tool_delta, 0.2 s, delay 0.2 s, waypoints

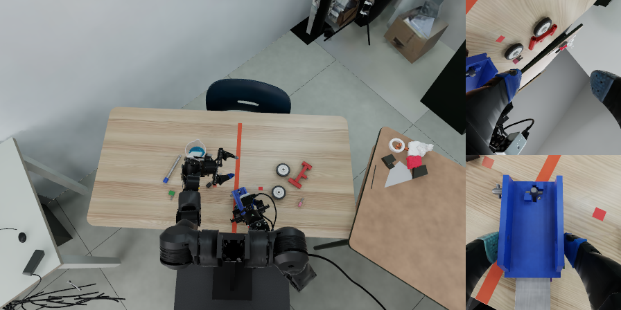R 40 1256 240, -26 73 63, 93 1 37, 60. L -4 1188 388, 87 46 17, 20 -66 73, 73. Camera 1324, -1 94 35, 100 1 0

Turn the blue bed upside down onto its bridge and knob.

R506501500499503498459 L499500500501501500501
